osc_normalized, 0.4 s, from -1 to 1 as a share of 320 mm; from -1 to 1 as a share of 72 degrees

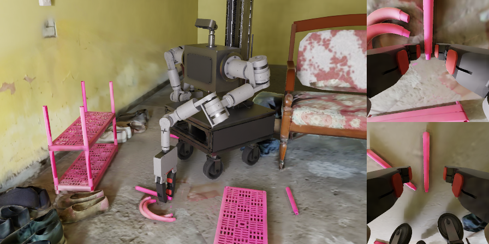R -225 -513 96, -1 1 -100, -94 34 2, 106. L 445 189 17, 0 0 -100, -91 -42 0, 56. Camera 1239 1547 1042, -52 -78 -34, -83 56 0

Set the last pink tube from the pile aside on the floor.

[0.000, 0.000, 0.000, 0.000, 0.000, 0.000, -1.00, -0.001, -0.002, -0.013, 0.000, 0.000, 0.000, 0.62]
